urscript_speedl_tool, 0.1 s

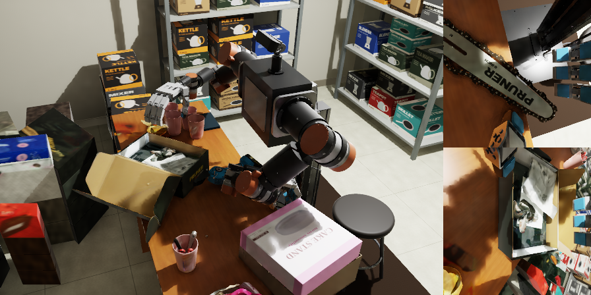R -243 1054 1811, 0 99 -16, 87 7 49, 126, tips -101 -38 149, -153 -186 136, -125 -205 133, -97 -224 130. L 261 1302 1436, -28 96 -4, 75 25 61, 75, tips -101 55 141, -119 147 144, -89 159 142, -60 173 138. Camera 1305, 0 56 83, 100 0 0

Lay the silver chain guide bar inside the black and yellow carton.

speedl(in_tool([0.000, 0.000, 0.000, 0.00, 0.00, 0.00]), a=5) # right
rq_move(25) # right
set_thumb([0.000, 0.000, 0.000]) # right
set_index([0.000, 0.000, 0.000]) # right
set_middle([0.000, 0.000, 0.000]) # right
set_ring([0.000, 0.000, 0.000]) # right
speedl(in_tool([0.000, 0.000, 0.000, 0.00, 0.00, 0.00]), a=5) # left
rq_move(120) # left
set_thumb([0.000, 0.000, 0.000]) # left
set_index([0.000, 0.000, 0.000]) # left
set_middle([0.000, 0.000, 0.000]) # left
set_ring([0.000, 0.000, 0.000]) # left
